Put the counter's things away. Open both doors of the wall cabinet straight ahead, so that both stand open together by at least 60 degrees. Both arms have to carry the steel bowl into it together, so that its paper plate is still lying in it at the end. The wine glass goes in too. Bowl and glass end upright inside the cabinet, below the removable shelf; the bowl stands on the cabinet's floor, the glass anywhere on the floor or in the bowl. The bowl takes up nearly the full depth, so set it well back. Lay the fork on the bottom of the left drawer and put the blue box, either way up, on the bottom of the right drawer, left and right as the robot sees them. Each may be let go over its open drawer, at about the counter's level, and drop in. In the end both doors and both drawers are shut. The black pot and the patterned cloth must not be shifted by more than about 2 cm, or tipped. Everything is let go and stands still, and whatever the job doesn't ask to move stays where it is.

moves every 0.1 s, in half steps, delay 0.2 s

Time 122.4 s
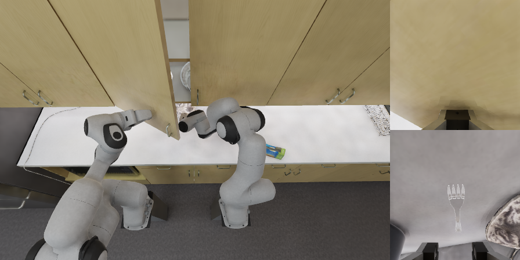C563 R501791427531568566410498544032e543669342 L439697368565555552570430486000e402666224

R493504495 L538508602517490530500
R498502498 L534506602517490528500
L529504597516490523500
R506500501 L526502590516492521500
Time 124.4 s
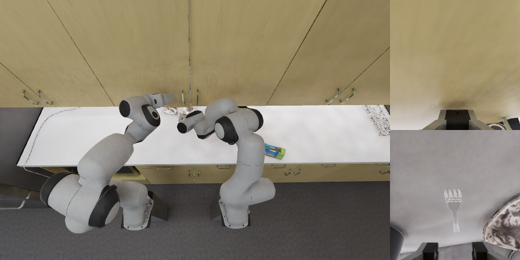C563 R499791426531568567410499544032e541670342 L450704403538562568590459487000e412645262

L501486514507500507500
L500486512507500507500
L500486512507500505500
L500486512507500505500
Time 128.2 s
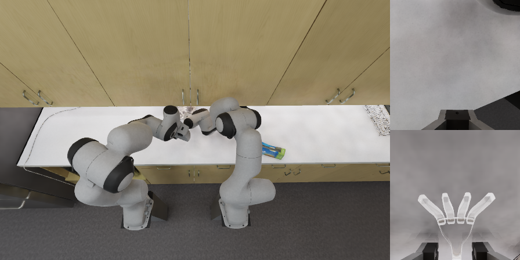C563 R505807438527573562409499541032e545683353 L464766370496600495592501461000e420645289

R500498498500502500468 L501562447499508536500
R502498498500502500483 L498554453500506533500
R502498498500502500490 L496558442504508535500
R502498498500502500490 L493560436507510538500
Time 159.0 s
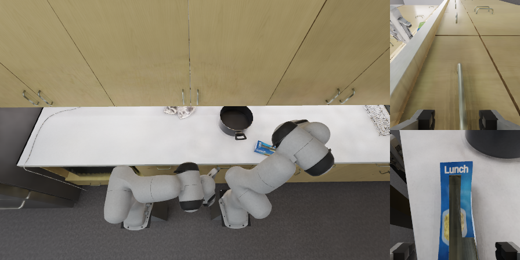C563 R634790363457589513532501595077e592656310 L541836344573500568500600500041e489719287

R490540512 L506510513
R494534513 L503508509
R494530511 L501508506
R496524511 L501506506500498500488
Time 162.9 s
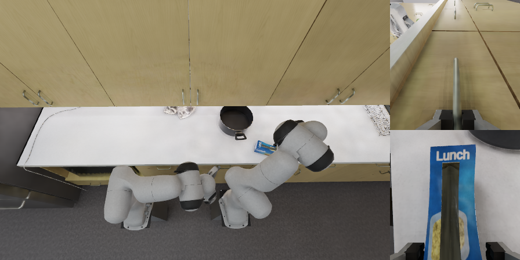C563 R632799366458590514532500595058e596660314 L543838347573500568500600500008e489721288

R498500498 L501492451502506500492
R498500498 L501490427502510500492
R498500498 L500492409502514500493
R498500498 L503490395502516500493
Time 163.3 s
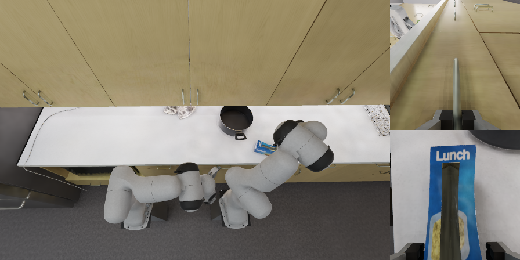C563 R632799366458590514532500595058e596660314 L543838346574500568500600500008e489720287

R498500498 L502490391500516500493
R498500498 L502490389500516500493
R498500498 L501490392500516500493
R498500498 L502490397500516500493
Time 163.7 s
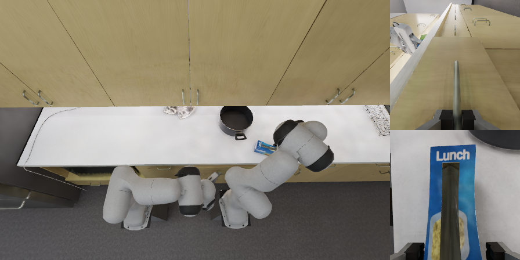C563 R632799366458590514532500595058e596660314 L543838334578500562500600500008e490720282

R498500498 L503490405500516500493
R498500498 L503490429502510500493
R498500498 L501490437502510500492
R498500498 L502490445502508500493
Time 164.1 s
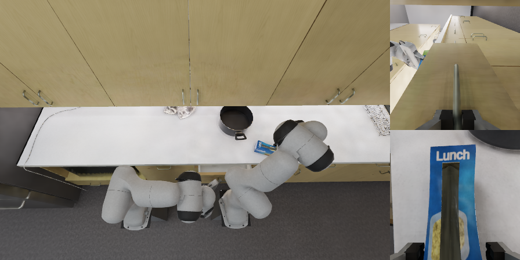C563 R632799366458590514532500595058e596660314 L543838321583500556500600500008e489719276

R498500498 L501490449502508500493
R498500498 L501490451500508500493
R498500498 L502490454500506500493
R498500498 L502490456500506500493
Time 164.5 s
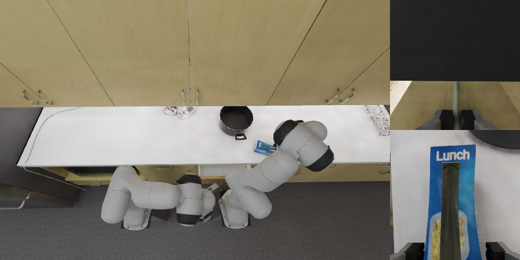C563 R632799366458590514532500595058e596660314 L543838315585500553500600500008e489719273

R498500498 L501490462502506500492
R498500500 L501490464502506500492
R498500500 L502490466
R498500498 L501490470
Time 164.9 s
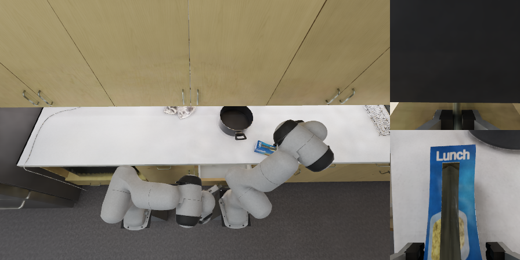C563 R632799366458590514532500595058e596660314 L544838312585500552500600499008e489718272

R498500500 L501490474
R498500500 L502490478
R498500500 L501490482
R500500500 L501490486e498492487
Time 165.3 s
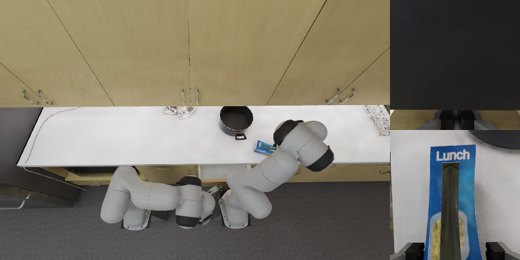C563 R632799366458590514532500595058e596660314 L544838311586500551500600500008e489718271

L501490492e498492489
L500490498502502500533
L499490504502502500533
L501492506502500500528
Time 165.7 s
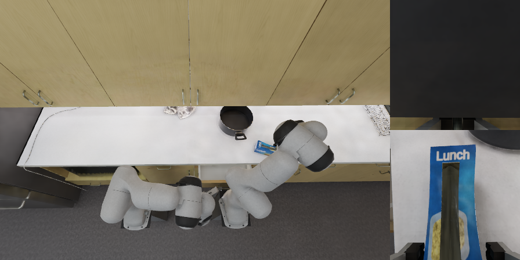C563 R632799366458590514532500595058e596660314 L544838309586500550500600500010e489718271

L501498508500500500507
L502502513
L501504514
L501506514
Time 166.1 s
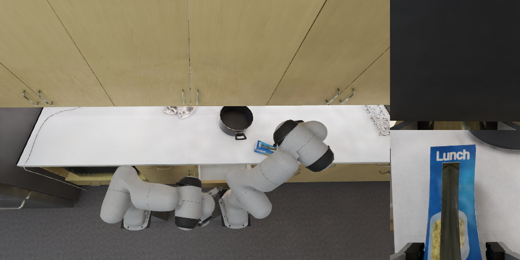C563 R632799366458590514532500595058e596660314 L544836308587499550501600500041e489717270

L502506513
L500508510
L501508504
L502510502
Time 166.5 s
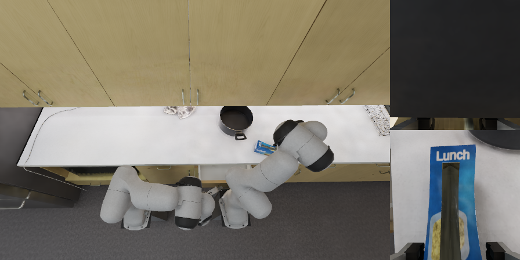C563 R632799366458590514532500595058e596660314 L544836309587499550501600501041e489717270

L500510500
L502510500
L502508500
L504506501
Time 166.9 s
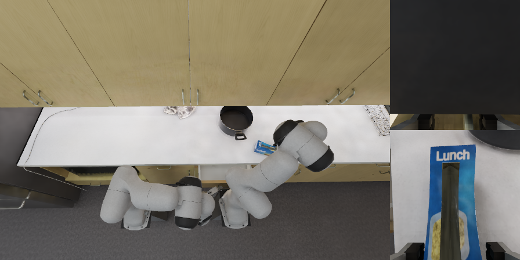C563 R632799366458590514532500595058e596660314 L543836309587499550501600500041e489717270

L504504499
L504502499
hold
hold
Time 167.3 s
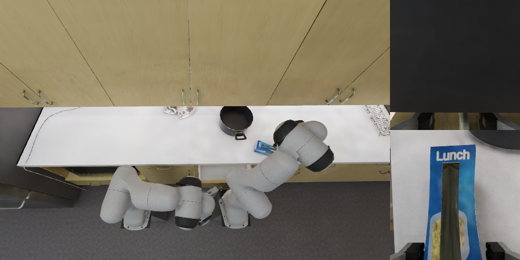C563 R632799366458590514532500595058e596660314 L543837309587500550501600500041e489717270

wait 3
R500492500
R500484500
R496460497
R494438497502498500490
R477412490504496501490
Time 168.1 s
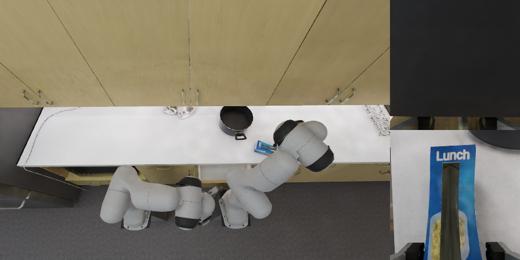C563 R632799366458590514532500595058e595659314 L544837309587499550501600500041e489718270

R465392481504494503490
R443398469504490503490
R428410461504488501490
R428430461504488501490
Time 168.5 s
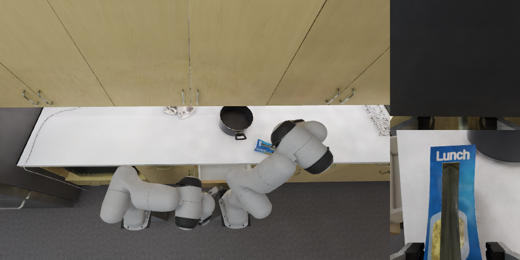C563 R629791365457589515530499595058e590655310 L544837309587499550501600500041e489718270

R418450457504484501490
R414464456504482501490
R412472458504482501490
R410478457502482500490
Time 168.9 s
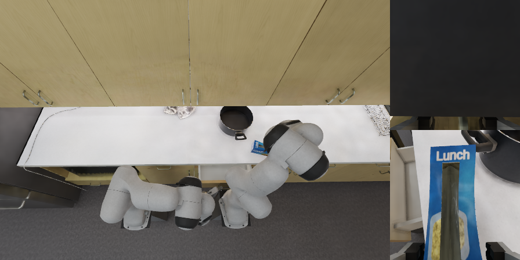C563 R619783359456589513525498597058e579649303 L544837309587499550501600500041e489718270

R408480457502482500490
R408482457502482500490
R432482471504486501490
R432486469504486501490
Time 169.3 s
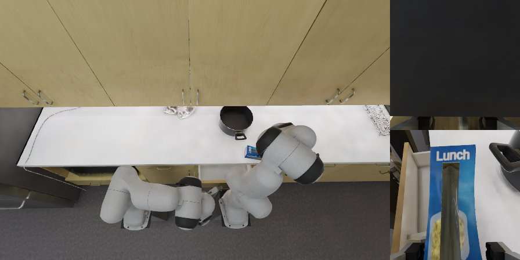C563 R607783352454588508516499599058e572646299 L544837309587499550501600500041e489718270

R431492467504486503490
R422498461502484502490
R436496472502488502490
R436504472502488502490
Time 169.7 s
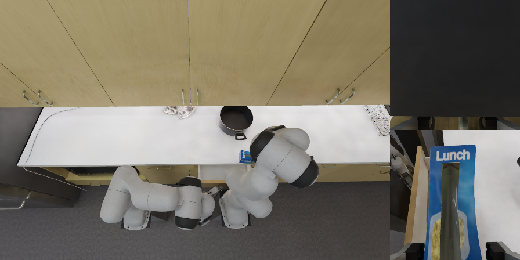C563 R597783345452588503508501600058e566645295 L544837309587499550501600500041e489718270

R438514471504490503490
R437522468504490503490
R441540467504490501490
R448550470504492499490
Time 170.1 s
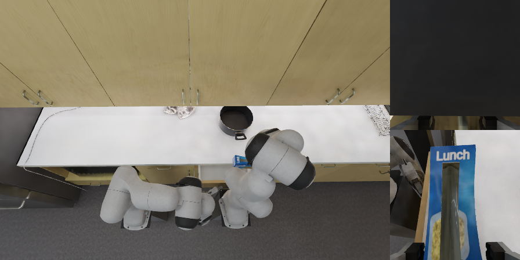C563 R587786339450586499502503600058e562644294 L544837309587499550501600500041e489718270

R463546481504494499490
R475552489504496499490
R486554499
R491554506
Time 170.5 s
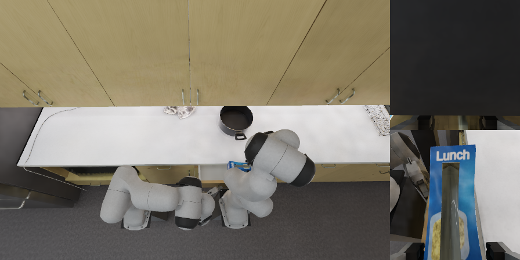C563 R580791333450586498499502600058e562644295 L544837309587499550501600500041e489718270

R492544509
R496540513
R500534520
R502530523
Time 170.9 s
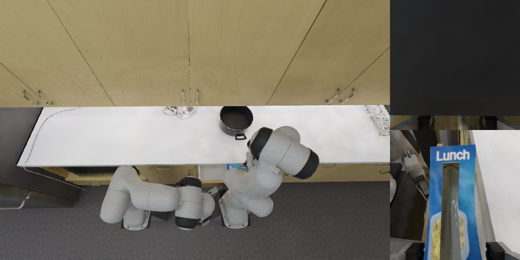C563 R577798330450587498498502600058e569646302 L544837309587499550501600500041e489718270

R502528523
R502526523
R502526523
R502526523
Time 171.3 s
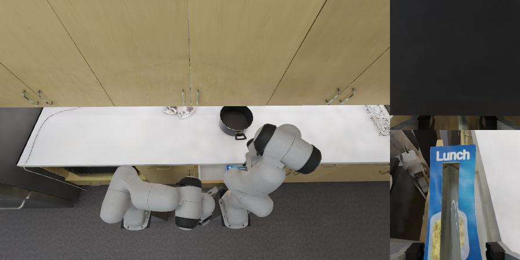C563 R577802330450587498498502600058e573648306 L544837309587499550501600500041e489718270

R502520523
R502516521
R502510521
R502508521
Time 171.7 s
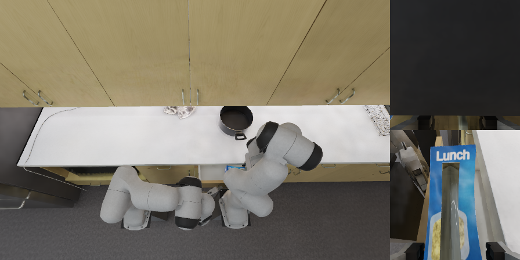C563 R577805330450587497498502600058e576650309 L544837309587499550501600500041e489718270

R502506521
R502504521
R503504519
R502504513
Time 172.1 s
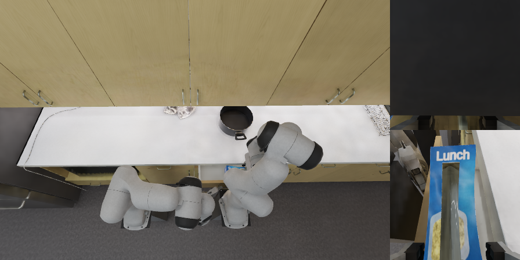C563 R577805331450587498498501600058e577651311 L544837309587499550501600500041e489718270

R501502506
hold
hold
hold
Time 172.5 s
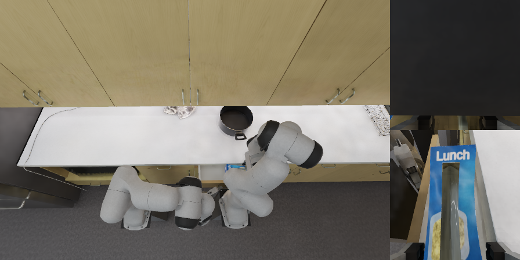C563 R577806333450587499498500600058e578651312 L544837309587499550501600500041e489718270

hold
R500498498500500500520
R500498498500500500520
R500498498500500500520
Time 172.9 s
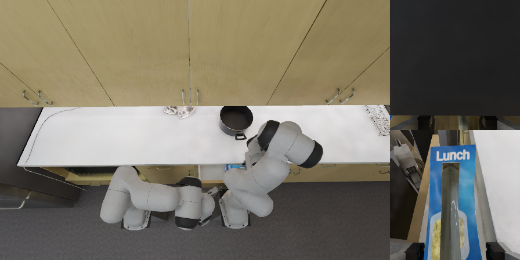C563 R577806333450587499498500600058e578651312 L544837309587499550501600500041e489718270

hold
hold
hold
hold
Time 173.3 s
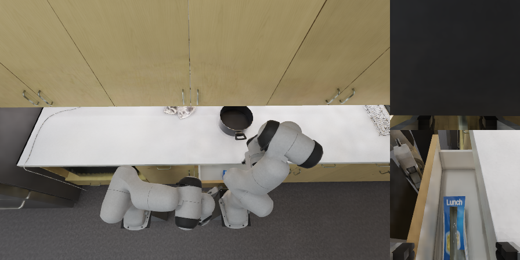C563 R577806333450587499498500600077e578651312 L544837309587499550501600500041e489718270

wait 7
R502492502 L500498502
R503484507502500502500 L501498504
R505464515503500507500 L501500508
R508444522502498511500 L500500512
R512428524502500511500 L501500516500498502500
